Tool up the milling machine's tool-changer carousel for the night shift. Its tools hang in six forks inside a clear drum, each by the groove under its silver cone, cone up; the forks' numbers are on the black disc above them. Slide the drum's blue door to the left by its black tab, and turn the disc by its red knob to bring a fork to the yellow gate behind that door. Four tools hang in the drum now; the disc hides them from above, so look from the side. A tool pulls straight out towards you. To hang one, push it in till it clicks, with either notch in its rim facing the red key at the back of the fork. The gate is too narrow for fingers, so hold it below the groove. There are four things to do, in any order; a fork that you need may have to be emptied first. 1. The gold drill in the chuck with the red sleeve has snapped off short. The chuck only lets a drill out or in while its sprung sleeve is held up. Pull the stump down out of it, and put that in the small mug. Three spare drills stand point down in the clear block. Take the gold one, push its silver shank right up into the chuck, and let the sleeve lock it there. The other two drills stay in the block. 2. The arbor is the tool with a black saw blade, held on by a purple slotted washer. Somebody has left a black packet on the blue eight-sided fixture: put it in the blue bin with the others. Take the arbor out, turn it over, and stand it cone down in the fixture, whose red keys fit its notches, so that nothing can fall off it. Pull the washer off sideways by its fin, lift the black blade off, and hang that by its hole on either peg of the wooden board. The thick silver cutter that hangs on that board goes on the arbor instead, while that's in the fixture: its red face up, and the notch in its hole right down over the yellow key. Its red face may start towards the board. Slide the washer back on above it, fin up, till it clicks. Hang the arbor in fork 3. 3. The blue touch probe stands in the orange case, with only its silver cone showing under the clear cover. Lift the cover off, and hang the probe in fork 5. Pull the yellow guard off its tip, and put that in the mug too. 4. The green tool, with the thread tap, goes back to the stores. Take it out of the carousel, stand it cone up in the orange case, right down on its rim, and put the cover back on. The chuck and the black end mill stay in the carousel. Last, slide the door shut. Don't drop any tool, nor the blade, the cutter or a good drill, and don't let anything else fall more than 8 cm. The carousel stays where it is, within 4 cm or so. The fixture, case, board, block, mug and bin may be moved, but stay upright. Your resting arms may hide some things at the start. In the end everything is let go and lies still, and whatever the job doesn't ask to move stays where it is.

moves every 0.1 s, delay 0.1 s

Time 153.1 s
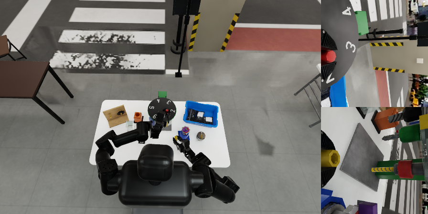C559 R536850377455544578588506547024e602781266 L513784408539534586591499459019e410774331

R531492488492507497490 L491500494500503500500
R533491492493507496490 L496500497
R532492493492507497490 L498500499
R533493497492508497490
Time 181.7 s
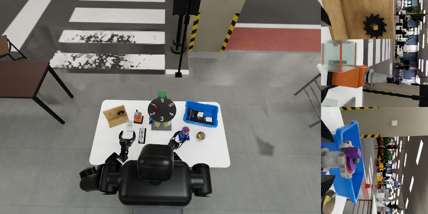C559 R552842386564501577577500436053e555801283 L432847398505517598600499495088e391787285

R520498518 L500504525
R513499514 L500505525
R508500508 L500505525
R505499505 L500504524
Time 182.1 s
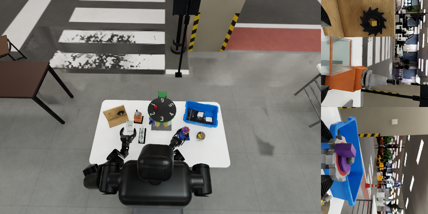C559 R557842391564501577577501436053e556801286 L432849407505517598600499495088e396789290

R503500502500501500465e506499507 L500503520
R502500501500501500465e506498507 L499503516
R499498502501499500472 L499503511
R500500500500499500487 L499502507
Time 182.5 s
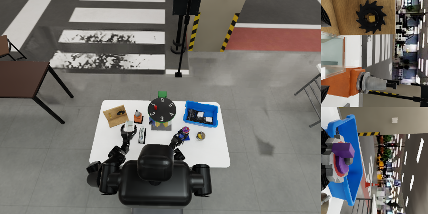C559 R558842392565501576576501435032e557800288 L432849413505517598600499496088e399791293

R500500500500500500487 L499501503499500500467
R500500500500500500487 L499501500499500500467
R500491500 L499500500500500500471
R500482500 L499501500500500500485
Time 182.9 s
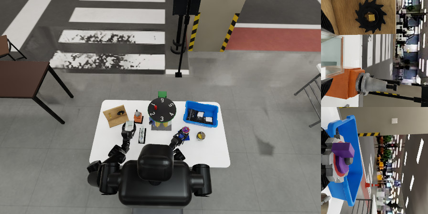C559 R558841392565501576576500435032e559800287 L432849414505517598600499495062e399791294

R500470500 L499501500500500500494
R499463500 L499501499500500500494
R498471501 L500501499500500500494
R499470501 L500481500500500500504
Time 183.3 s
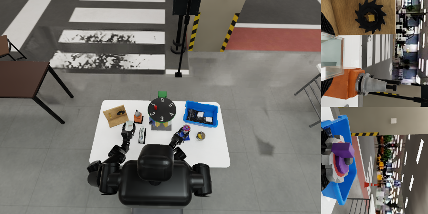C559 R557830392565501576576500435032e565800283 L432849414505517598600499495062e397790294

R501464500 L500461500
R493463497502492501490e515497478 L501465501
R485470492502485501490e520495470 L504485500
R482480485500483500490 L502499499e502502496
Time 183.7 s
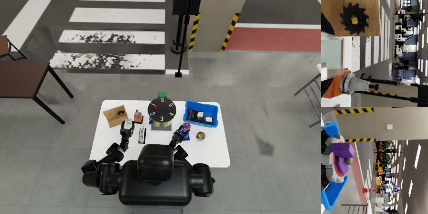C559 R554817390554501584584500446032e574798276 L432840413505518598600500495062e392786293

R480481487501482500490
R475486486501482500490 L501497501
R474488486500482501490 L502497501
R472491486500481501490 L502497501
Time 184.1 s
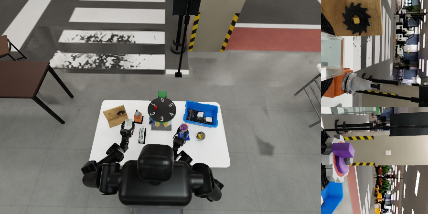C559 R546813385533501594594500467032e583794269 L432840413505518598600499495062e392787292

R472492486501481500490e519488487 L501498501
R471496486501482500490e515490489
R472497487501483501490
R470499489500482501490
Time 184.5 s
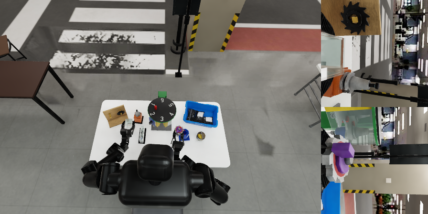C559 R534812379507501600600500493032e591789266 L432840414505517598600499495062e392787292

R469501489500482500490
R470501491501482500490
R470502493501482501490
R472504495500482501490
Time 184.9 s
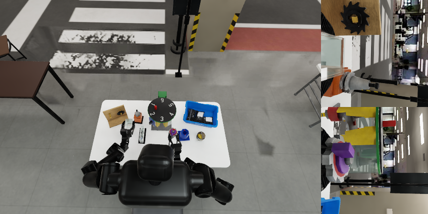C559 R522813375481501598598501519032e596786267 L432840414505517598600499495062e392787292

R472505497500482500490
R473506500501482500490
R474506503501482500490e499502510
R486503503510490480490e503498508
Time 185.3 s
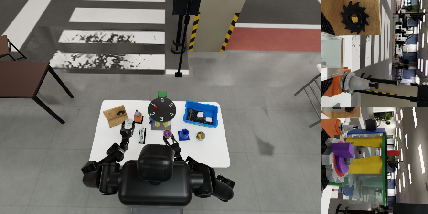C559 R510817374454502589589500546032e598785271 L432840414505517598600499495062e392787292

R498497503521498461490
R501493503525500454490
R499493501525499454490
R498493500524499455490
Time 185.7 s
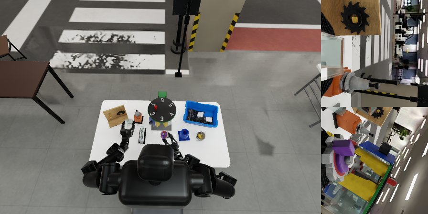C559 R510818375454502589559426532032e601783275 L432840414505517598600499495062e392787292

R498494500524499455490
R496494499524499455490e498502504
R497496499524499455490e495504504
R497497499523500455490
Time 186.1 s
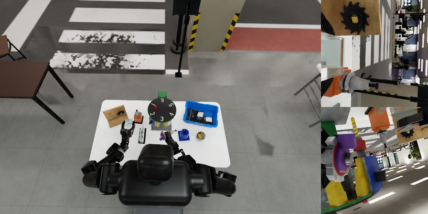C559 R510817375453501588505400503032e601782278 L432840414505517598600499495062e392787292

R499499499523500454490
R498498499524499455490
R499499500524499454490
R500499501525500454490
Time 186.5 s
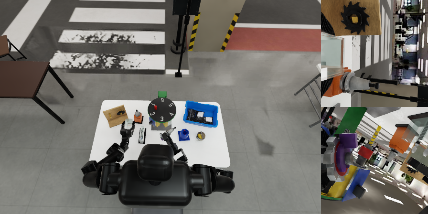C559 R509816374453501588436431467032e601782283 L432840414505517598600499495062e392787292

R502499502525500453490
R502500502524500453490
R502497503524500454490e511488505
R491497507516492475490e504495506
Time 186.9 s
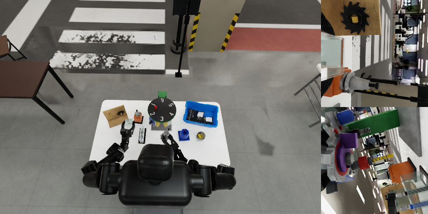C559 R508818374451501587413497451032e603780288 L432840414505517598600499495062e392787292

R481500511506484496490
R480505516502482501490
R483505518501484500490
R491501513501490500490
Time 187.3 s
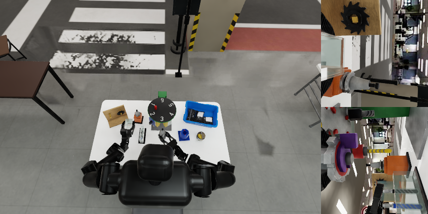C559 R500821379432501573427500432032e602780292 L432840414505517598600499495062e392787292

R497497514501497501490
R500497515
R500495515
R501495510
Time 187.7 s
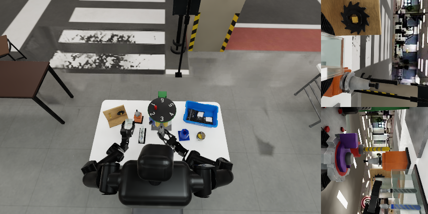C559 R500821383431501572428500431032e600780295 L432840414505517598600499495062e392787292

R500495508
R499496508
R500495510
R500495510
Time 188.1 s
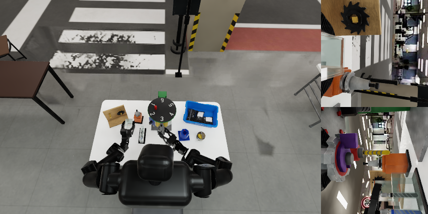C559 R500821385431501572428500431032e599781296 L432840414505517598600499495062e392787292

R500495510
R500495509
R500495506
R500495503
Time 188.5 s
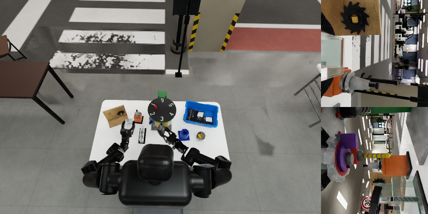C559 R500821388431501572428500431032e598781297 L432840414505517598600499495062e392787292

R500495502
R500495502
R500495502
R500495502
R500496501
R500497501
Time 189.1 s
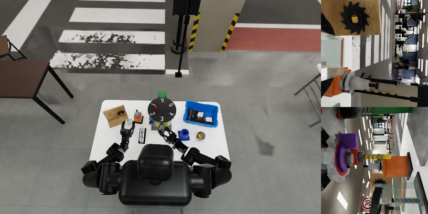C559 R500820388431500572428500431032e598781298 L432840414505517598600499495062e392787292

hold
hold
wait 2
R500499501 L504485500
R500498502 L509471501500501500500
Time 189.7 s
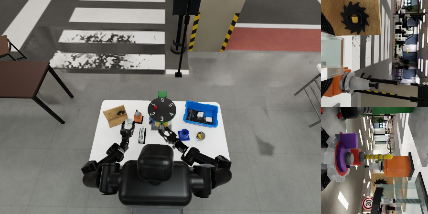C559 R500820389431500572428499431032e598781298 L432839413504518598600499496062e391786292

R500498502 L511461503
L507475503
L507475504501502500500
L507471504
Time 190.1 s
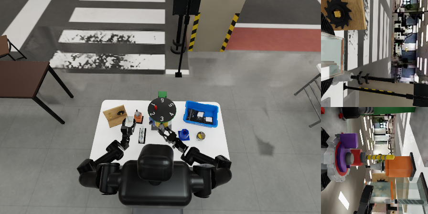C559 R500819389431499572428499431032e598781298 L436828414506518598600499494062e386782293

L508460507
L506474505
L506475506501502500500
L507471508
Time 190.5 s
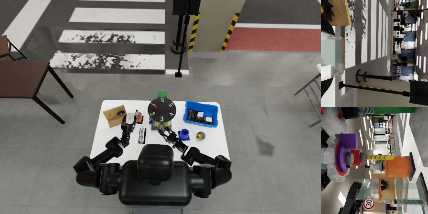C559 R500819389431499572428499431032e599781298 L439816416508518598600500492062e383777295

L509460512
L506473508e498497503
L507477511501502500500e501499504
L509475515
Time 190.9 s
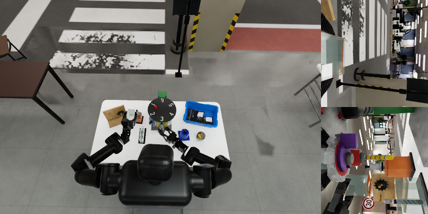C559 R500819389431500572428499431032e599781298 L442806421509518598600500490062e382775298

L512466519501502499500
L507476512
R500500501 L507486514
R500500502 L509493518
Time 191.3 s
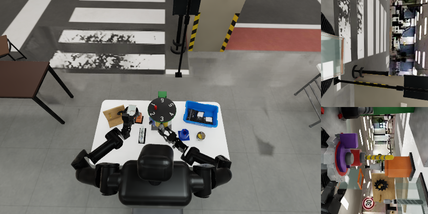C559 R500819389431500572428499431032e598781298 L445799427511518598599500489062e384775302

R500500503 L510491519
R500501502 L507497515
R500501502 L505502512500501500500
L504504510
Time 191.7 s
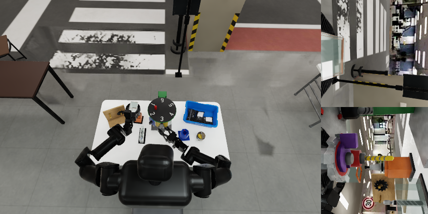C559 R500820390431500572428500431032e598781298 L448798432512518598599499488062e387777306

L503502508
R500499501 L503502507
R499499501 L503502507
R499500501 L503502507
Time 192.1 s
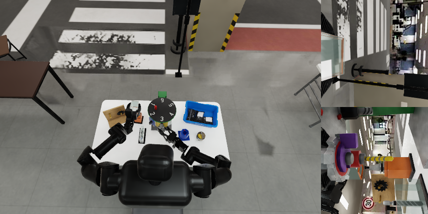C559 R500819390431500572428500431032e598781298 L449799435512518598599500488062e389778307

R500500501 L502501505
R501500502 L501500502
R501500503
R500500503
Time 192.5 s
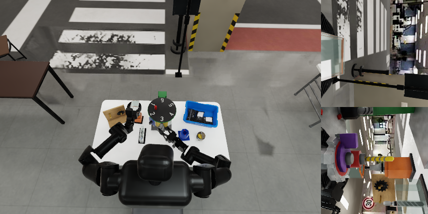C559 R500820391431500572428500431032e598781299 L449800436512518598599500488062e390778308

hold
hold
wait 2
R500500504 L500509500
R501500508 L500520501
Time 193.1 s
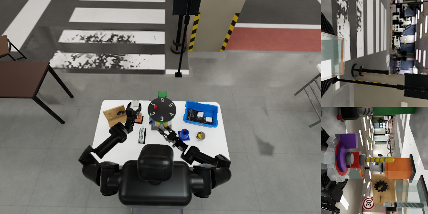C559 R500819392431500572428499431032e597781299 L449801437512517598599500488062e391780308

R501500511 L500531500
R501500512 L499534499
R501499512 L499534499
R501499511 L499531499
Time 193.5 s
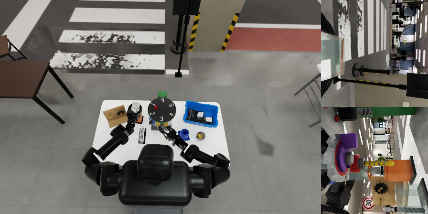C559 R500820396431500572428499431032e596781301 L449812437512517598599500488062e394782308

R501499508 L499522499
R501500503 L498515499
R501500502 L499513500
R501500502 L500515499
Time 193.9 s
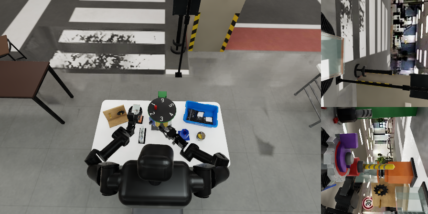C559 R500819397430500572428500430032e595782302 L449818437512517598599500488062e397785307

R501499502 L500514499
R501499501 L499509499
R502500502 L499507499
R502500502 L499508499
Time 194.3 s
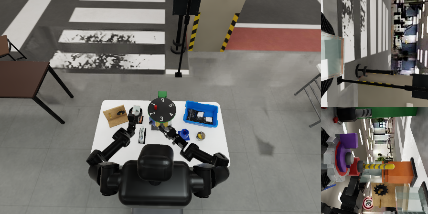C559 R500819397430500572428499430032e595782302 L449822437512517598599500488062e399786307

R501499501 L500509499
R501499501 L500509499
R501500501 L500508499
R501500501 L499508499
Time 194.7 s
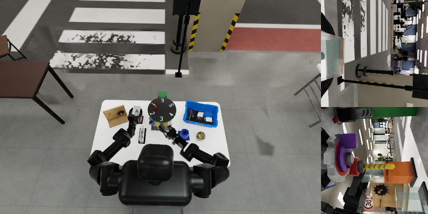C559 R500819397430500572428499430032e595782302 L449824437512517598599500488062e400787307

R501500501 L500507499
R501499501 L500503499
hold
R501500501
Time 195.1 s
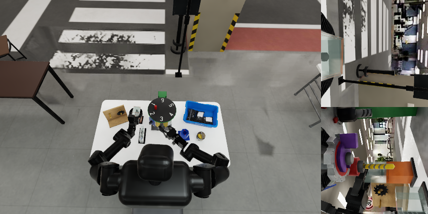C559 R500819397430500572428499430032e595782302 L449826436512517598599500488062e401787307

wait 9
R501499500 L500500500500501500527
R501499499 L500500500500501500527
R501500499501501500517 L499501500499500500522
R501500500501501500517 L498502500499500500510
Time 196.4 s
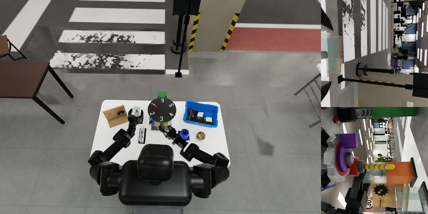C559 R500819397431499573427500431033e595782302 L450825436513517598599499487086e400787306

R500501499500500500514 L497500489
R499503497499499499506 L495497478
R508503488 L496497471
R516503479 L497496471
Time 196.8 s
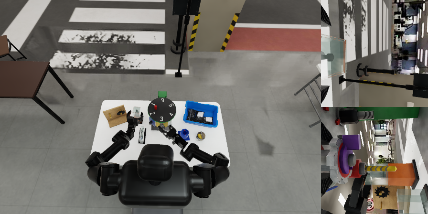C559 R503819396431499573427500431047e598780300 L448824428512517598599500488088e395785302

R520503475 L497497471
R518502474 L497497471
R518502474 L502495476500508499460
R518503474 L507493481501516498460
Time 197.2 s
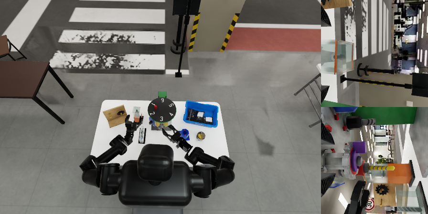C559 R510819388432499573427500432047e604777295 L448822419517517597598499483085e389782297

R519503475 L506492485502518498460
R519505474 L507492486502518499460
R511506483 L507492486501518499460
R502506492 L507491487501518499460
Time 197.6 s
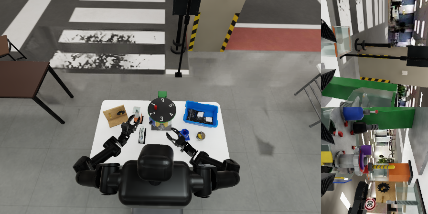C559 R518818380431499573427500431048e608773291 L453817412547513587588497453023e382776294

R499503496 L508490488502518498470e493492498
R499503496 L508489489502518498485e495495499
R499504497 L506490489501518499500
R499504498 L507489490501518499500
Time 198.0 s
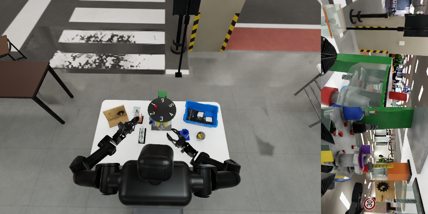C559 R518818380431499573427500431048e609773290 L457814407567510573574496433000e380774295

R499502498 L508487491502518498500
R499501499 L509487491502518498500
L509487491502517498500
L511487491502517498500
